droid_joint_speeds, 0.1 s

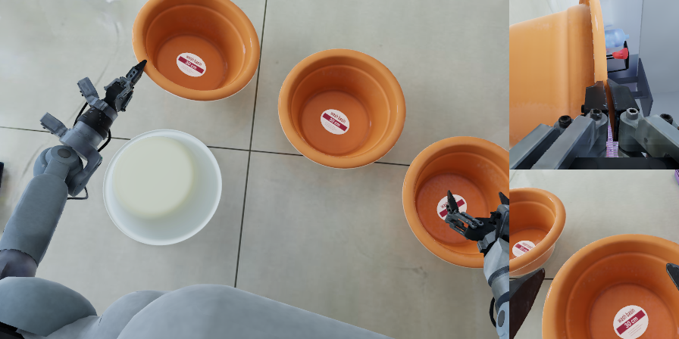R joints -94 58 40 106 26 -19 -17, 430 -323 246, 80 24 -55, 27 -96 -2, 101. L joints 70 -58 -28 -57 -102 21 41, 508 415 202, 97 -25 -7, 3 -15 99, 3. Camera 114 31 1196, 23 7 -97, 30 -95 0

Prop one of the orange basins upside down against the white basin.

[0.00, 0.00, 0.00, 0.00, 0.00, 0.00, 0.00, 0.00, -0.03, -0.02, 0.02, 0.09, 0.01, 0.01, 0.08, 1.00]
